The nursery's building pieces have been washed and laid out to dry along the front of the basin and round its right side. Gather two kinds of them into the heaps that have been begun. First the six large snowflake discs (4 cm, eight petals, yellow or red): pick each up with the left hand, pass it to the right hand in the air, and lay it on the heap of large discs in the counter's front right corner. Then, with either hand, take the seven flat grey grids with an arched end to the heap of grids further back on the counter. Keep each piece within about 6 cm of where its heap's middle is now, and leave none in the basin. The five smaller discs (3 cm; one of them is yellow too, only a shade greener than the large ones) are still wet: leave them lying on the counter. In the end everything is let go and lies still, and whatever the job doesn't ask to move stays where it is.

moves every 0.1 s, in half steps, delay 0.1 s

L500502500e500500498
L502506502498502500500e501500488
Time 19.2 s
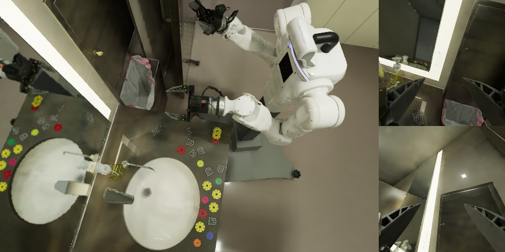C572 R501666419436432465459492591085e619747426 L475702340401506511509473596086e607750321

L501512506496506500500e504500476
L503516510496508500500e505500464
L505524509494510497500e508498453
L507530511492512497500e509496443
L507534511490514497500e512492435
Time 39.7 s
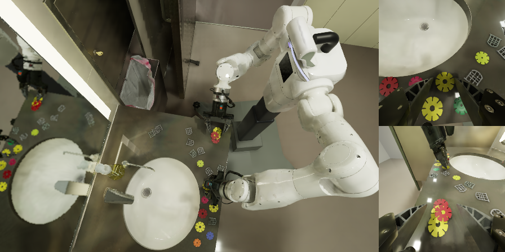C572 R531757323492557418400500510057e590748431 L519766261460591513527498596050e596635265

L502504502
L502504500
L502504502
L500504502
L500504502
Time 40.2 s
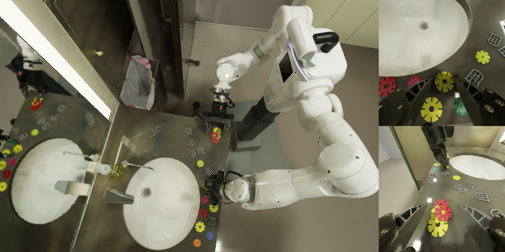C572 R531757323492557418400500510057e590748431 L519767262460591513527498596050e595635265

L500500500
L500500500
hold
hold
L502502500500500500486
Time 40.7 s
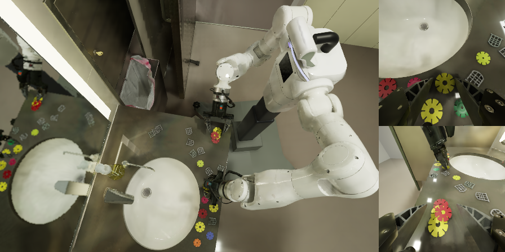C572 R531757323492557418400500510057e590748431 L518767262459590513527499596050e595635265

L502502500500500500486
L502502500500500500492
hold
L502498500
L502492500
L502472500
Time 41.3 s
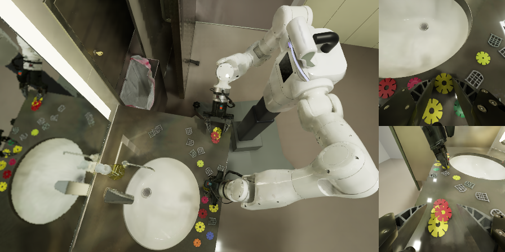C572 R531757323492557418400500510057e590748431 L519766262459591513527499596039e596634265

L498454502
L496468500
L498490500
hold
hold
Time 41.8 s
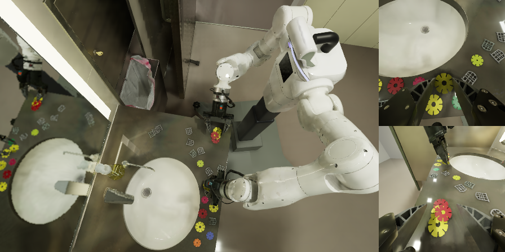C572 R531757323492557418400500510057e591748430 L518761262459591513527499596039e598631268

hold
R495490488494502501500 L499492516
R488478475486506503500 L499484532
R483472462482506502500 L498474548
R480470454482508502500 L499470556
R477470446480508502500 L501466560
R479474442480508502500 L501464558
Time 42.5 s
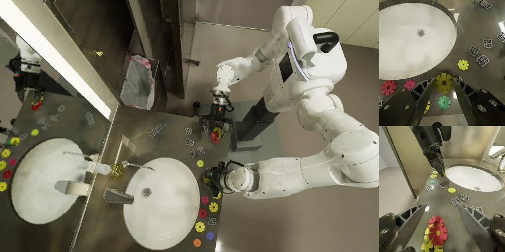C572 R526749312485543411401498516057e595749422 L519755273459591513526498596039e600626272

R479482440480508502500e527502440 L499462558
R483488440480506502500e525498444 L499464554
R489498463488504499500 L499478534
R491502469492504499500 L499484528
R489500465490504501500 L499484528
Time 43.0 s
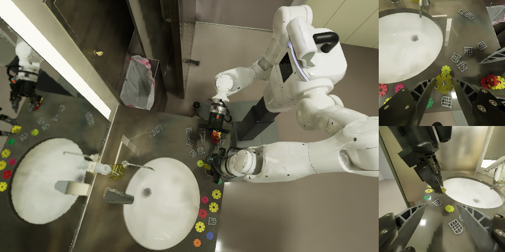C572 R521745300478530407402498522057e599749411 L519748284460591513526498596039e603622277

R495502465490504501500 L499484530
R498504482e500500498 L499492516e501496506
R499504484496500500500 L499494512
R499504492 L499496508
R500502496e495500508 L498496504e500498502
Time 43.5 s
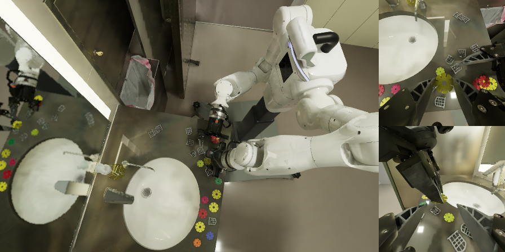C572 R520745295477525406403499524057e599749408 L519746289459590513527498596039e604620279

R499500490496502500500 L497498506
R497506486494502501500 L499496512
R501506484494502499500 L501496514
R501504492e495500508 L499498506e500498502
R501502492498500500500 L497498506
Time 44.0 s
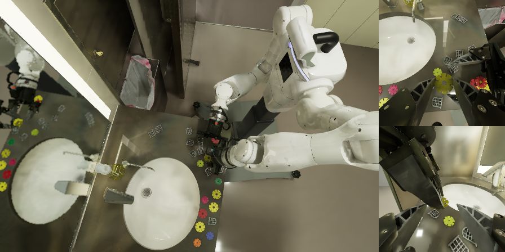C572 R519744292475520405403500526057e599749407 L519745291459591513527498596039e604620279

R499506492498500502500 L497498508
R501504492e497500506 L499498506e500500502
R501502490496502500500 L501500506
R499504492 L499498506
R503506494498500500476 L498498504
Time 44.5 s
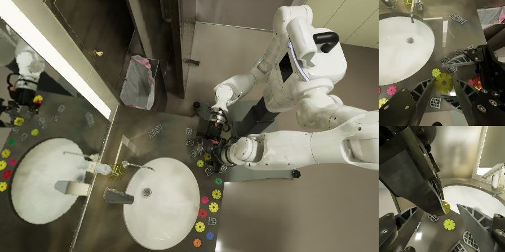C572 R519745291474518405404500527057e599749408 L519745293460591513527498596039e604619280

R502502496498500500476
R502502498500500500487
R498502500500500500494
R498502500500500500494
R500502500500500500494
R500502500500500500504 L502500500502500500512
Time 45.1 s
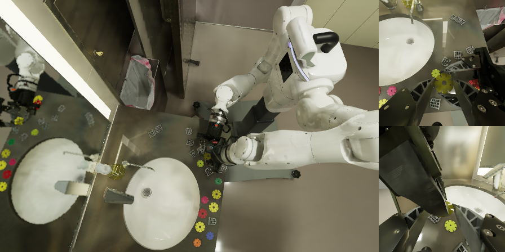C572 R519745290474517405403500526039e599749408 L519745293459590513527499596039e604619280

L502500500502500500512
L500494500500500500507
L498490502
R505502512506498499500 L498484502
R508502527512496497500 L498482500
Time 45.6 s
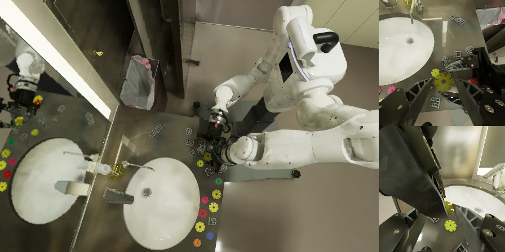C572 R519746291475520405403500526039e598749410 L519743293460591513527498596050e605619280

R512500541514494497500 L501488486500504500500
R515502552516494499500 L505496472500508500500
R519510560518494500500 L508504455500508500500
R522512562516492497500 L511508445502510502500
R524518562516492497500 L512514439502510502500
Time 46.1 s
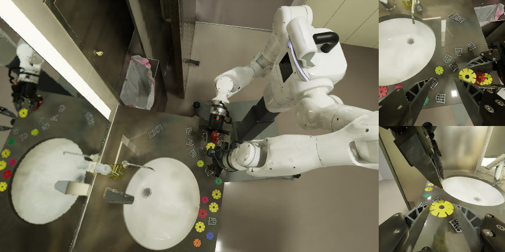C572 R524749304481535408402500520039e596749419 L521743286461591516535498594050e607620278

R524522562518492498500 L514518435500510500500
R525530556518492498500 L516522435500510500500
R521536554516494499500 L516524435500510500500
R520540544516494497500 L516526435500512500500
R517542534516494495500 L516524433500512500500
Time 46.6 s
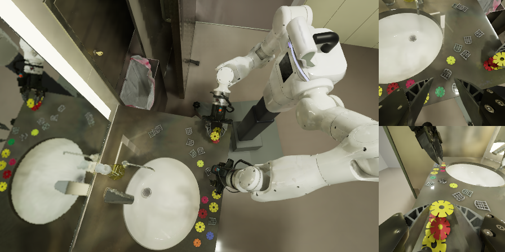C572 R530758319488549414401500514039e594748430 L525748270463591521545498589050e607625272

R511534517516494497500 L516526433500510500500
R507530509516494497500 L516526435500510500500
R504516502508494499514 L515536441500510500500
R502506502502498500513 L513544447500510500500
R504500500500500500510 L511550465500510498500
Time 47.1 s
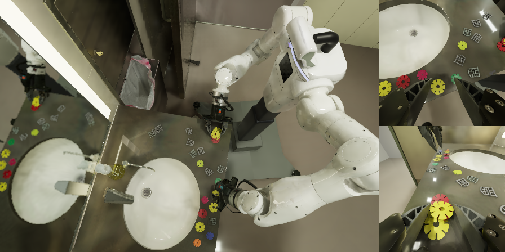C572 R531764321492557418401500510047e590747434 L528756257465590524553498585050e604631266

R504498500 L508546477500508498500
R502496500 L503538488502506500500
Re507504487 L503520492
R502488500500498500505e503504486 L500506496
R502476500498498500505
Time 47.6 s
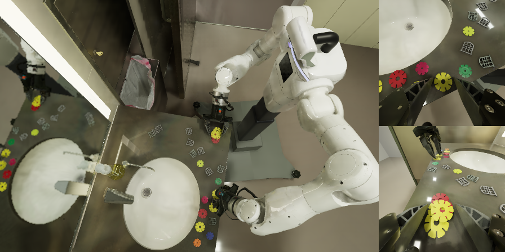C572 R532764322492558419400500510055e591747433 L530764252467591526557497582050e601638261

R498476502
R500480502
R502484502
R502486504
R501486506
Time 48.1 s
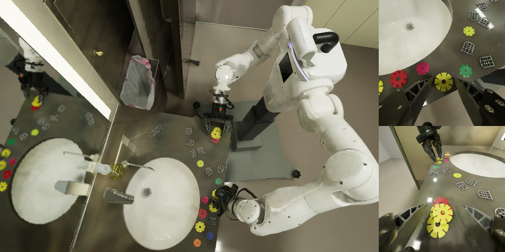C572 R531760322492557418400500510058e590747432 L530764252467590526558497582050e601638261

R502486504e505502488
R502486504e505504486
R502490500
R500496500
R502496498
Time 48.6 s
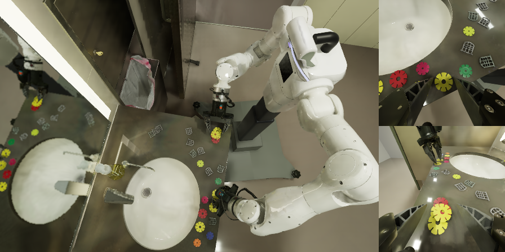C572 R531757323492557418400500509058e591748431 L530764252467590527558497582050e601638261

R502496498
R502496498
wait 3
L500506500
L500512498498500502500
L498510498
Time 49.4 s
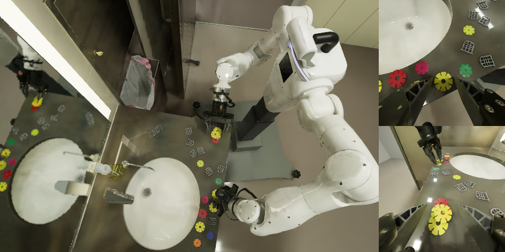C572 R532757323492557418400500509058e591748431 L530765252467590526558498582050e601639261

L500506502
L500504502
L498504502
L498504500
L498502500
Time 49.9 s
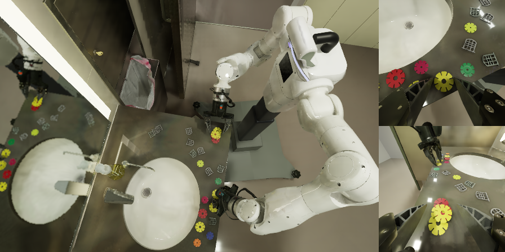C572 R532757323492557418400500509058e591748431 L530767252466590526558498582050e601639260

L500500500
hold
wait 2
L500502500500500500485
L500502500500500500485
L500502500500500500492
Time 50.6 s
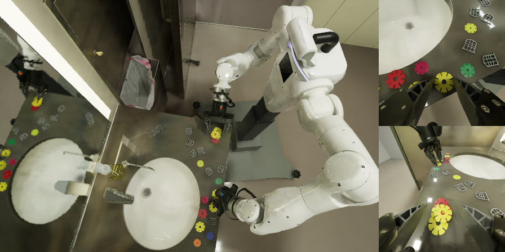C572 R532757323492557418400500509058e591748431 L530767252466590526558498582042e601639260

L500502498500500500495
L500496498500500500495
L502492500500500500495
L502472500500500500505
L498456502
L496468500
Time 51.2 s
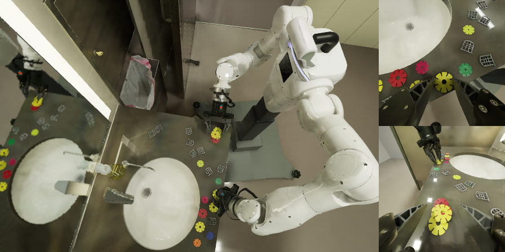C572 R532757323492557418400500509058e591748431 L530762252466590526558498581041e602638261

L498490500
hold
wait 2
R495494491496504500500 L497492516500496500500
R489486483490506501500 L491486529500490500500
R486480475488506503500 L488482547500490500500
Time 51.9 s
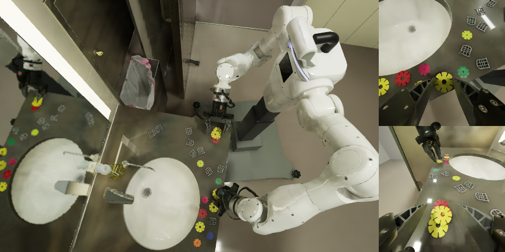C572 R531756322491555417401500511058e591748430 L529760254465590525556499583041e603635263

R485478470486506503500 L485480555500490500500
R481476464486506503500 L484478561502490500500
R478476460486506501500 L484476561502490500500
R478478456484506503500e519504447 L485472559500490500500
R480480456484506503500e523502448 L485470559500488500500
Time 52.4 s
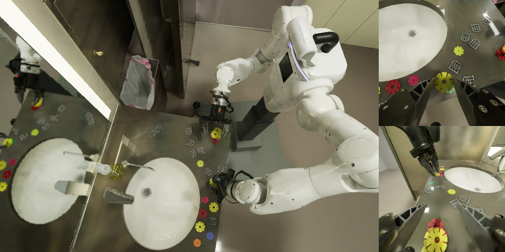C572 R526748311484542411401498517058e596749420 L525754268463591521545498589041e605628269

R480488456484508501500 L485470559500488500500
R478490454486508503500 L487472559500490500500
R482494452486506501500 L485472559500490500500
R486496453486504501500 L487476555500490500500
R493502469492502501500 L491484537
